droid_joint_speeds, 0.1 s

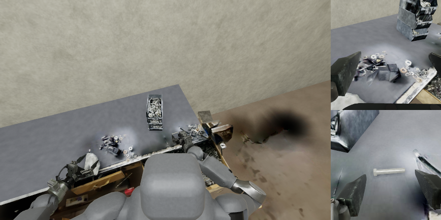R joints -38 52 -19 109 58 -32 33, 564 -46 29, 77 34 -54, 40 -92 0, 69. L joints 11 40 72 -116 -87 -40 38, 295 453 212, 89 -38 -25, -39 -92 4, 88. Camera -95 11 1166, 62 2 -79, 2 -100 -1

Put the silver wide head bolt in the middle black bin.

[0.00, -0.01, -0.01, 0.00, 0.01, 0.00, 0.01, 0.22, 0.00, 0.00, 0.00, 0.00, 0.00, 0.00, 0.00, 0.00]
